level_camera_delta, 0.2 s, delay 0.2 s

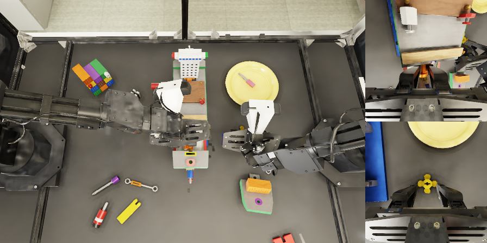R 181 660 178, 3 87 49, 100 0 -5, 45. L 16 601 143, 32 94 5, 95 -33 2, 13. Camera 684, -1 95 32, 100 1 0

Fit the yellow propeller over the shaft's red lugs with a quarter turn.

R476421447505459475455 L500500500500500500487
